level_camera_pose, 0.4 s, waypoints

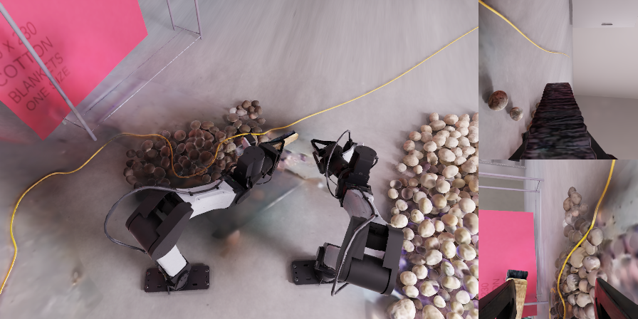R 239 749 531, -46 26 85, 24 96 -17, 55. L 116 716 520, 61 18 77, 12 -98 14, 23. Camera 929, -2 84 55, 100 2 0
R560687383454526585524596483055 L529679380561518577512402514023

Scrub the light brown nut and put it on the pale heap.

R575695386486539591579559487064 L538677384571492570541424450000
